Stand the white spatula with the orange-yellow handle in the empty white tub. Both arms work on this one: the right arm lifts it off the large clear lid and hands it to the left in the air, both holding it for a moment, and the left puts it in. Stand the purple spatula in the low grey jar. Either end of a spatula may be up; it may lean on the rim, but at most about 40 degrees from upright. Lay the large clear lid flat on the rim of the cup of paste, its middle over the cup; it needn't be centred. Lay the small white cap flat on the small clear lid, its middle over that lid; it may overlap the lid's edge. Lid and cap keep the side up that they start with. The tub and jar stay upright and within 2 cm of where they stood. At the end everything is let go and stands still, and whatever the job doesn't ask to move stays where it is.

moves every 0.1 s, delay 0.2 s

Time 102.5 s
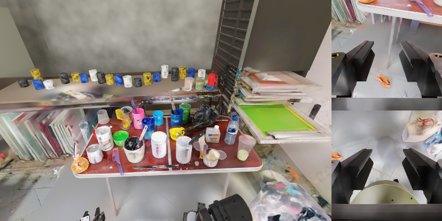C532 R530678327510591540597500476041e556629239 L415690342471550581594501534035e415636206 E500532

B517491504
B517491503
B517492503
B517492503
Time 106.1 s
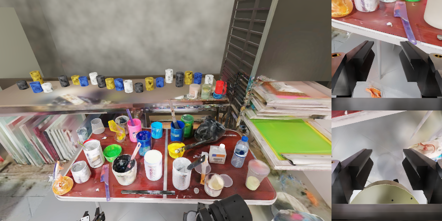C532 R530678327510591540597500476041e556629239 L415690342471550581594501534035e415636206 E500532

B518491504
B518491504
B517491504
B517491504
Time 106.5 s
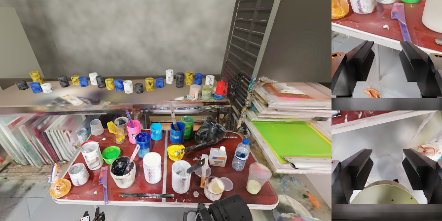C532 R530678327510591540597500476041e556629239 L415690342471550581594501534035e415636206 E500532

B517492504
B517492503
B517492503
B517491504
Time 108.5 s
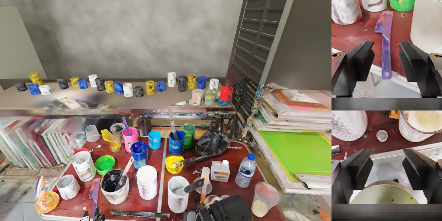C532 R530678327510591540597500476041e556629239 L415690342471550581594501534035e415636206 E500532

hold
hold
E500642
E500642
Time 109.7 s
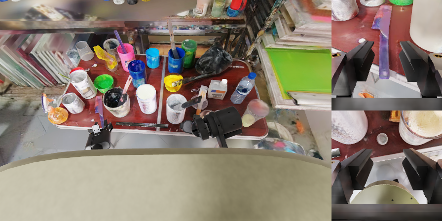C560 R530671325510591540597500477041e556622237 L415685339472557577594501533035e416629205 E500560

L499513500495500499500
L500511501
L500506500500501500466e487502505
L500500500500501500466e487502504
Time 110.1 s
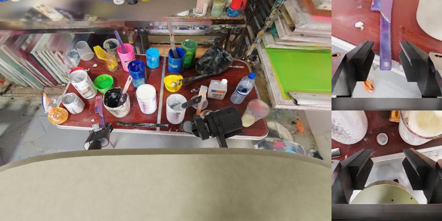C560 R530671325510591540597500477041e556622237 L414692338475567570594500535035e412632211 E500560

L500500500500500500500 B500500500
L500500500500500500507
L498501498500500500507
L500498498500500500506
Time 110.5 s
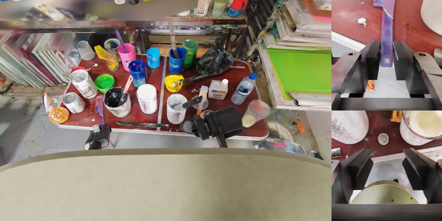C560 R530671325510591540597500477041e556622237 L414693337475567569594500535016e409632212 E500560

hold
hold
hold
L500499500500500500480
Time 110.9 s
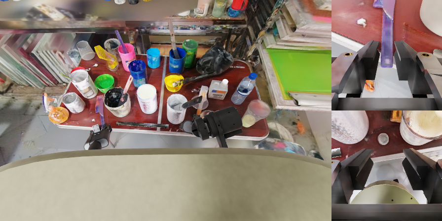C560 R530671325510591540597500477041e556622237 L414693337475567570594499534020e409632212 E500560

L500499500500500500480
L500499500500500500485
L500499500500500500485
L501499500500500500485
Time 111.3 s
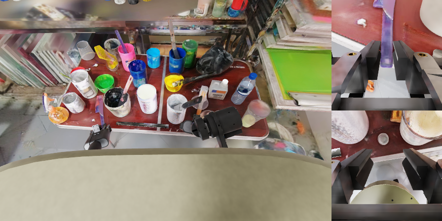C560 R530671325510591540597500477041e556622237 L414692337475567570594499535016e409632211 E500560

L503498490
L506497481
L507498478e489496487
L507497478e485497489
L503498488500501501517
L501499497500500500517
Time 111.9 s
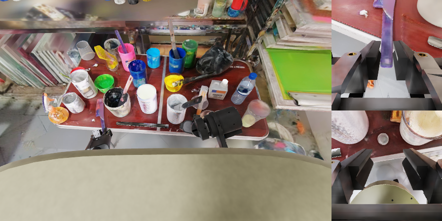C560 R530671325510591540597500477041e556622237 L416692330475567570594499535016e407631207 E500560

L500499500500500500515
L500499500500500500505
hold
hold
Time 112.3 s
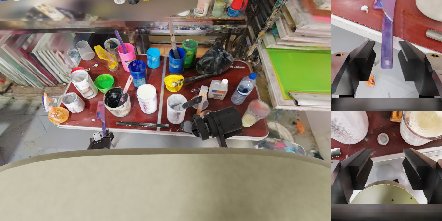C560 R530671325510591540597500477041e556622237 L417692328475567569594500534031e406630205 E500560

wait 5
L500507502500502500500
L500514503500504500500
L500509501500503500469
L500502500500501500469
L500499500500500500481
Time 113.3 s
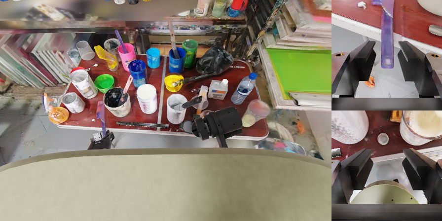C560 R530671325510591540597500477041e556622237 L417695328477567570595500531025e403630205 E500560

L500499500500500500485
L500500500500500500485
L500500500500500500485
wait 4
L503492501501492503490
L507485502501484505490
L512468509498480502490
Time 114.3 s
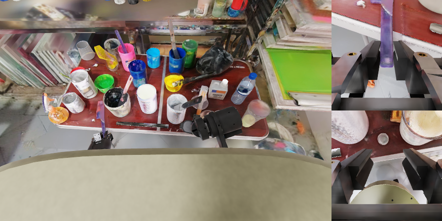C560 R530671325510591540597500477041e556622237 L417695328475567570594501533016e406631207 E500560

L513453515495477498490e559499553
L513447520493479493490e533503576
L512445522492483490490
L512443523492484488490
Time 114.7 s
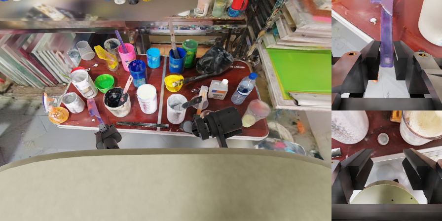C560 R530671325510591540597500477041e556622237 L421680332455570555580504560016e427630224 E500560

L512443523492484487490e498477608
L505444525493484485490e494467597
L497445525494483483490
L490454522498483480490
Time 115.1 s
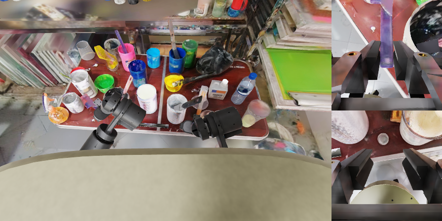C560 R530671325510591540597500477041e556622237 L426657341459585533562500578016e430625264 E500560

L484461521501484479490
L481465519501483478490e484471537
L481466519501483478490e479471536
L480466519501484479490
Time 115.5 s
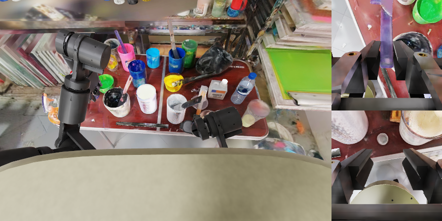C560 R530671325510591540597500477041e556622237 L421641349476594523542489590016e429612286 E500560

L480466519501483479490
L480466519501483478490
L480465520501483478490e474468524
L476469518501483479490e468473519
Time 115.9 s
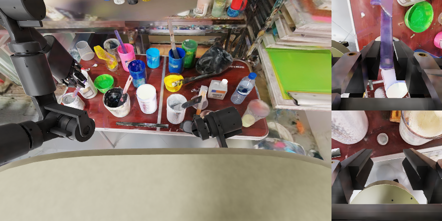C560 R530671325510591540597500477041e556622237 L413627357502598521511479597016e421599300 E500560

L471474515502484479490
L463484511501482479490
L457492508501481480490
L455495506501481480490
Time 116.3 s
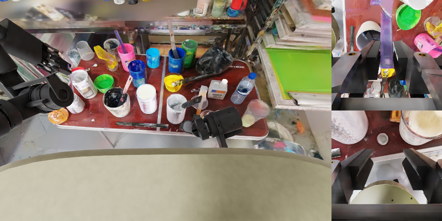C560 R530671325510591540597500477041e556622237 L402614364528592526478480595016e410587308 E500560

L454497505501482480490
L453497505501482480490e458498495
L453497505500481480490e457500492
L461498504501485485490
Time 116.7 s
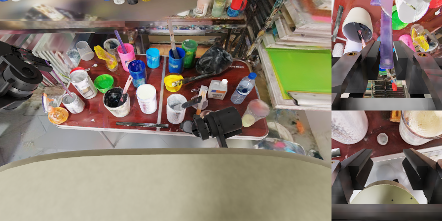C560 R530671325510591540597500477041e556622237 L381612367548578539444493582016e393583309 E500560

L470498502501489488490
L484498501500494494490
L496498501
hold
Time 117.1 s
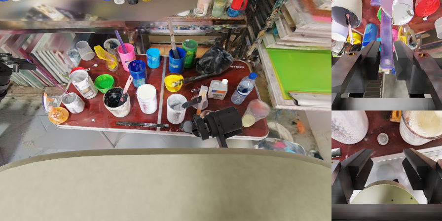C560 R530671325510591540597500477041e556622237 L366612368554567550428507569016e380583306 E500560

hold
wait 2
L498512497
L497524494
L497532496
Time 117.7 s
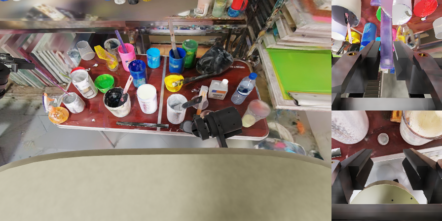C560 R530671325510591540597500477041e556622237 L366612368554567551428507569016e379582306 E500560

L496535499
L496533498
L495529496
L494527495e494516488
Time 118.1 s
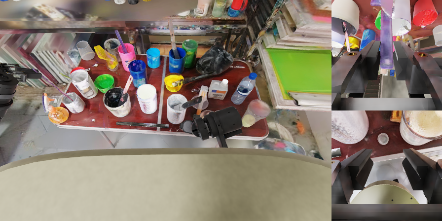C560 R530671325510591540597500477041e556622237 L364625367554567551427507569016e380591302 E500560

L494526495
L495517495
L496509495
L497504497
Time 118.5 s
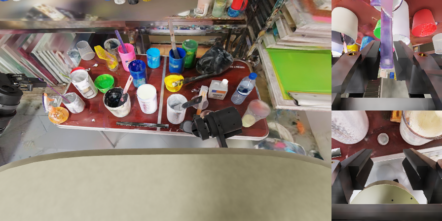C560 R530671325510591540597500477041e556622237 L362637365554567551427507569016e378597298 E500560

hold
hold
hold
hold
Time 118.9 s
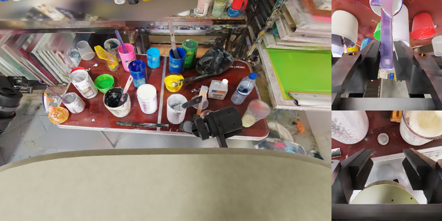C560 R530671325510591540597500477041e556622237 L361638364554567551427507568016e378598297 E500560

L500499500499500500529
L501499500499500500529
L500500500500500500525
L500500500500500500508
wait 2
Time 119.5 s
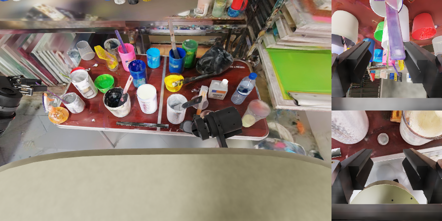C560 R530671325510591540597500477041e556622237 L361639364554567551427507568043e377598297 E500560

hold
R499513510507504498500 L493490493
R498527521514508496500 L486480486
R497532523515507495500e520509507 L488469488
R498531523515507494500e517507518 L493462491
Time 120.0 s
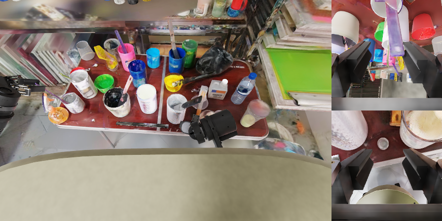C560 R530675329513588546596501471041e557623237 L359636362554567550427507568043e376596297 E500560

R500516514508503496500 L500460495
R500502504 L505459499
Re507502508 L504477501
Re506502508 L501494501
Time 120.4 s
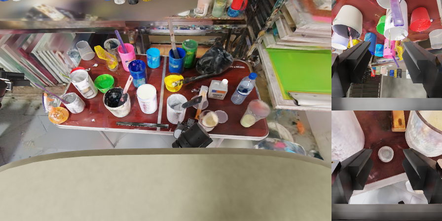C560 R530686335523578558593500464041e563626239 L357620359554567551427507568043e373590300 E500560

hold
hold
hold
hold
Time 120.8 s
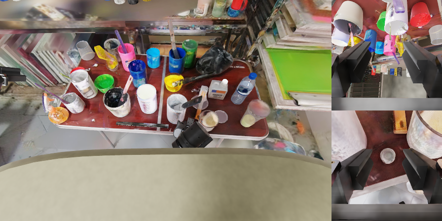C560 R529685336522578558593500464041e564626241 L357616359554567551427506568043e373587302 E500560

R501507503
R503515506
R503515507
R503512508e512502518
R502505505501500500460e511502516
R502500503501500499460
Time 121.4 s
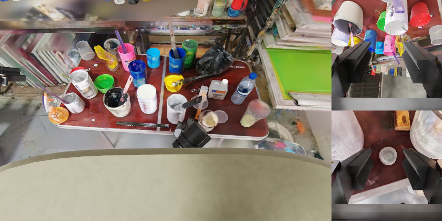C560 R530691338522578558593500464041e565627243 L357616359554567551427506568043e373587302 E500560

R500500500500500499472
R500499499500500500477
R501499500500500500477
R500500500500500500477
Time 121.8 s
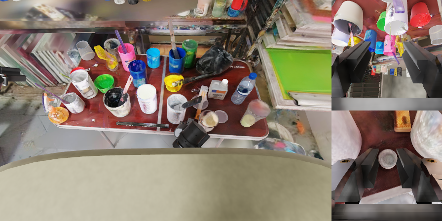C560 R531692339523578559593500464024e567627246 L357616359554567551427506568043e373587302 E500560

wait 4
R502484493
R503470485
R505464481
R506460480e508502501
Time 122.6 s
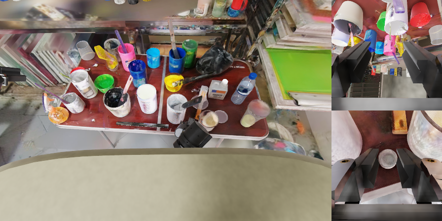C560 R531687337522578559593500464024e568628246 L357616359554567551427506568043e373587302 E500560

R517463493e515503513
R529466508
R538483526
R543499540
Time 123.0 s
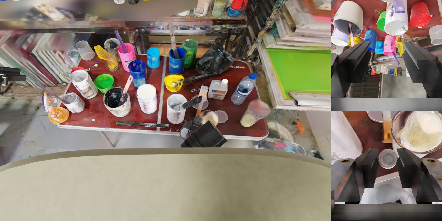C560 R536671332522578559594500465024e573629247 L357616359554567551427506568043e373587302 E500560

R544503545500498500490e537501530
R542503547500496500490e539499531
R530500551500487500490
R518498553500479500490
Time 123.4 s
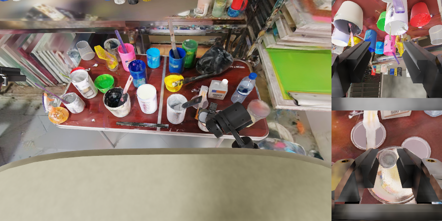C560 R554670349521578559594500467024e586630257 L357616359554567551427506568043e373587302 E500560

R509496549500475500490
R502495544500473500490
R499495543500473501490
R499495543500472501490
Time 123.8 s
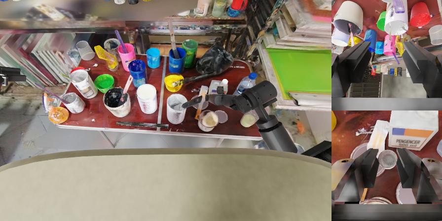C560 R560669370501578562600499500024e605626269 L357616359554567551427506568043e373587302 E500560

R507504521501475501490
R514513499500479501490
R520522473499489500490
R521525454
